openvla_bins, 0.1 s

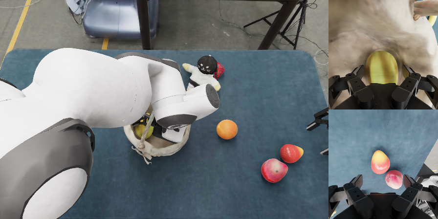R 500 102 754, -42 59 69, 8 78 -62, 85. L -72 67 841, -61 31 72, -78 -35 -51, 80. Camera 859, -1 -41 -91

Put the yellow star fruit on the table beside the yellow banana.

128 128 128 128 128 128 254 128 128 128 128 128 128 239
